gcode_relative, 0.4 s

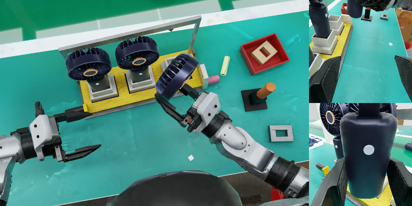R 267 -37 150, 75 66 5, 66 -75 -7, 40. L 213 127 135, 13 -95 -29, -98 -16 10, 65. Camera 98 16 731, 24 -4 -97, -17 -99 0

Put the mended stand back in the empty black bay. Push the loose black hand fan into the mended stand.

T1 G91 G1 X59.6 Y-32.8 Z-2.3 A3.8 B1.0 C-26.3 S0.0
T2 G91 G1 X0.4 Y-0.3 Z0.2 A0.0 B0.0 C0.2 S65.8
